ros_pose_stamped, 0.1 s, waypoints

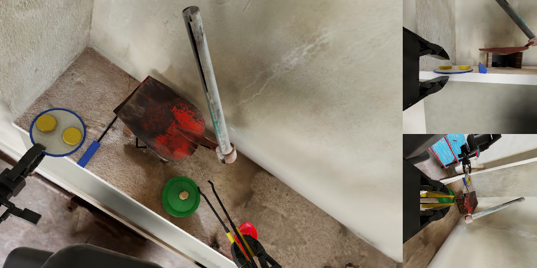R 229 -383 217, 68 65 -34, 69 -73 0, 32. L 366 208 18, 95 -29 -11, -10 3 -99, 50. Camera 144 53 1004, 40 -29 -87, 19 -90 39
right_pose: {position: {x: 0.2285, y: -0.3833, z: 0.2175}, orientation: {x: -0.760, y: -0.304, z: -0.534, w: 0.212}}
right_gripper: {position: 0.0318}
left_pose: {position: {x: 0.3664, y: 0.2083, z: 0.0180}, orientation: {x: -0.444, y: 0.596, z: -0.537, w: 0.399}}
left_gripper: {position: 0.0497}

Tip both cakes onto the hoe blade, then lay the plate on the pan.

right_pose: {position: {x: 0.2284, y: -0.3834, z: 0.2175}, orientation: {x: -0.760, y: -0.304, z: -0.534, w: 0.211}}
right_gripper: {position: 0.0281}
left_pose: {position: {x: 0.3784, y: 0.2035, z: 0.0181}, orientation: {x: -0.447, y: 0.595, z: -0.535, w: 0.401}}
left_gripper: {position: 0.0077}
